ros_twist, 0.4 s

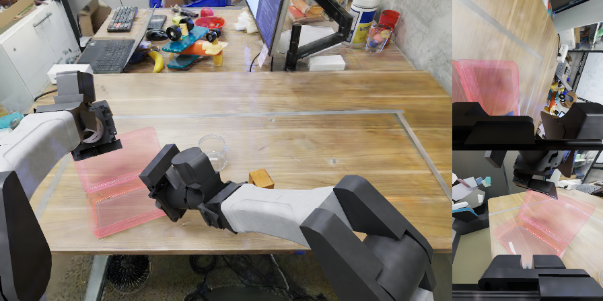R 387 193 49, 38 80 -47, 90 -44 -2, 0. L 546 307 153, 65 28 -71, 65 28 70, 61. Camera 14 36 631, 68 0 -73, -2 -100 -1

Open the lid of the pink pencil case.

right_twist: {linear: {x: -0.001, y: -0.001, z: -0.006}, angular: {x: -0.01, y: 0.01, z: 0.01}}
right_gripper: {position: 0.000}
left_twist: {linear: {x: 0.000, y: -0.001, z: 0.004}, angular: {x: 0.00, y: 0.00, z: 0.00}}
left_gripper: {position: 0.060}
